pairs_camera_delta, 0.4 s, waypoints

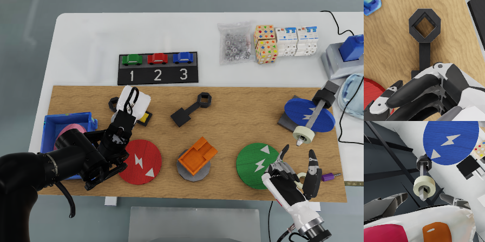R 270 69 683, 34 -94 10, -58 -12 81, 54, tips -26 108 191, -28 179 198, -32 130 140, -50 131 138, -69 135 136. L -131 -23 901, -8 30 95, 44 -85 30, 63, tips 26 108 192, 27 185 198, 33 132 139, 50 134 137, 68 137 135. Camera 875, -4 -35 -94

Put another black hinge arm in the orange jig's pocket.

R: position x=+0 y=+0 z=+0 rotation rx=+0.1 ry=+0.0 rz=+0.0 grip=+8 thumb thumb_x=+0 thumb_y=+0 thumb_z=+0 index index_x=+0 index_y=+0 index_z=+0 ring ring_x=+0 ring_y=+0 ring_z=+0 | L: position x=+3 y=+9 z=+20 rotation rx=-0.2 ry=+0.5 rz=+0.1 grip=-36 thumb thumb_x=+0 thumb_y=+7 thumb_z=-1 index index_x=+0 index_y=-6 index_z=-1
